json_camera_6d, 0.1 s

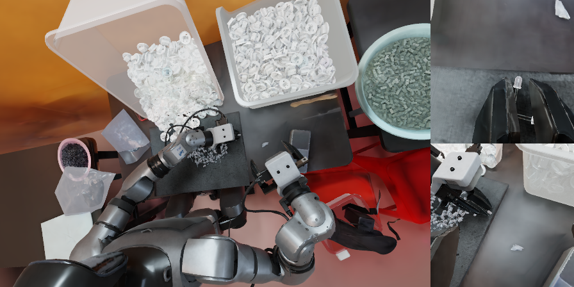R 128 25 495, -30 -64 71, 84 -53 -13, 80. L 70 -27 680, 85 -12 52, 19 98 -8, 12. Camera 696, -21 -2 -98
{"right": {"position": [0.128, 0.025, 0.495], "rotation": [-0.460, -0.553, -0.694, 0.836, -0.533, -0.130], "gripper": 0.080}, "left": {"position": [0.070, -0.027, 0.680], "rotation": [0.495, -0.168, -0.853, 0.187, 0.979, -0.084], "gripper": 0.012}}

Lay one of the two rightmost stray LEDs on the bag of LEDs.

{"right": {"position": [0.128, 0.025, 0.495], "rotation": [-0.461, -0.553, -0.694, 0.836, -0.533, -0.130], "gripper": 0.080}, "left": {"position": [0.072, -0.027, 0.684], "rotation": [0.507, -0.154, -0.848, 0.184, 0.981, -0.068], "gripper": 0.011}}
